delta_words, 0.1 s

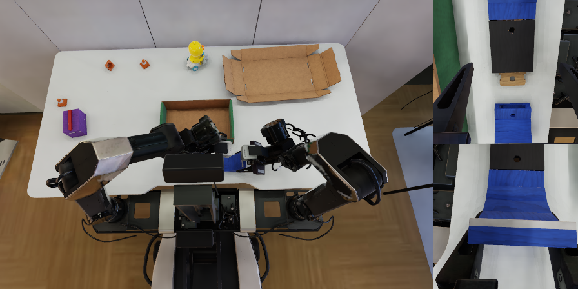R 76 798 197, -76 65 -4, -6 -1 100, 54. L -25 747 191, 36 93 2, 3 0 -100, 83. Camera 820, 0 95 31, 100 0 0

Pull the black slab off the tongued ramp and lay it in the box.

R right 0 close 41 L right 1 down 3 tipleft 1 open 1
